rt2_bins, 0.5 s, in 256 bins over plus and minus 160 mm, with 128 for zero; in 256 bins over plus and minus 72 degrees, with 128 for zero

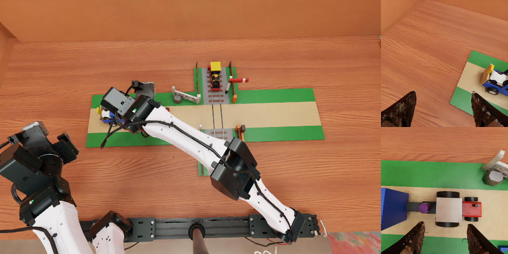R 371 166 107, 52 1 -86, 1 -100 -1, 43. L 251 417 186, 74 35 -58, 43 -90 1, 63. Camera 61 35 795, 34 -1 -94, -3 -100 0

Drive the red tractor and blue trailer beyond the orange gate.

0 141 125 106 128 129 128 140 128 128 128 128 128 128 86
